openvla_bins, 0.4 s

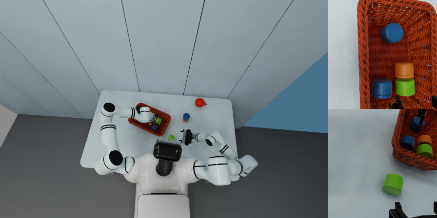R 134 202 1261, -45 10 89, 19 -96 21, 61. L -67 85 1294, 14 18 98, 43 -90 10, 61. Camera 1336, 2 -46 -89

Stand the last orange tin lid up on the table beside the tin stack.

122 135 125 111 119 162 255 128 128 128 128 128 128 255
